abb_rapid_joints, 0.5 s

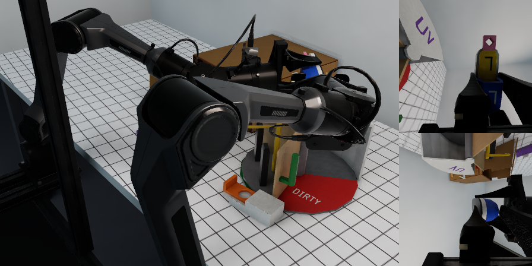R joints -5 81 -57 89 57 76, 375 -150 294, 60 77 -24, -79 62 1, 46. L joints -61 113 -87 -61 -40 -32, 407 -119 296, 91 -41 0, -4 -8 100, 46. Camera -207 -587 626, 51 68 -53, 80 -60 0
T_ROB_R: MoveAbsJ [-5.4,81.2,-57.3,89.5,56.8,75.6], vmax, fine, tool0;
T_ROB_R: g_MoveTo 46.3;
T_ROB_L: MoveAbsJ [-61.4,113.4,-87.4,-60.9,-39.5,-31.6], vmax, fine, tool0;
T_ROB_L: g_MoveTo 45.6;

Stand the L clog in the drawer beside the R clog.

T_ROB_R: MoveAbsJ [-11.8,77.9,-55.5,86.5,62.4,77.1], vmax, fine, tool0;
T_ROB_R: g_MoveTo 47.4;
T_ROB_L: MoveAbsJ [-61.2,113.3,-87.4,-59.8,-40.2,-32.0], vmax, fine, tool0;
T_ROB_L: g_MoveTo 0.0;
